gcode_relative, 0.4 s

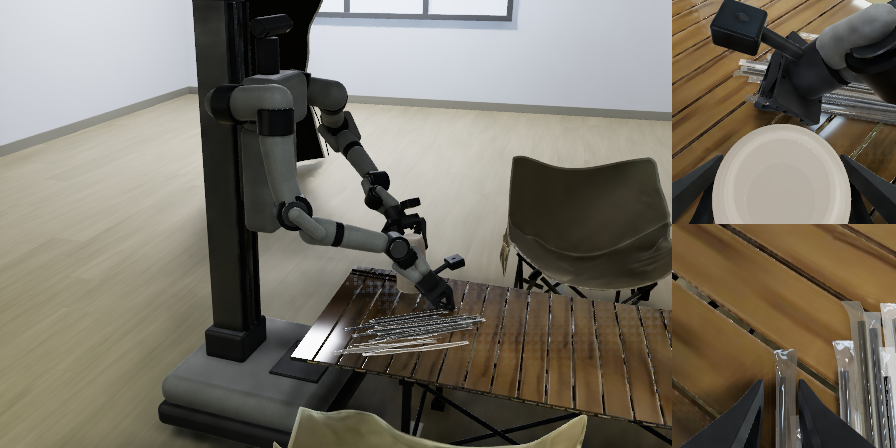R 526 47 12, 50 40 -76, 64 -77 1, 21. L 406 108 138, 63 -52 -58, -64 -77 0, 74. Base. Camera 867 -1673 875, -34 88 -34, 93 36 0

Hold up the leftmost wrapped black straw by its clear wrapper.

T1 G91 G1 X0.1 Y-0.2 Z-2.9 A0.0 B0.0 C0.0 S21.8
T2 G91 G1 X0.0 Y0.0 Z0.0 A0.0 B0.0 C0.0 S66.5
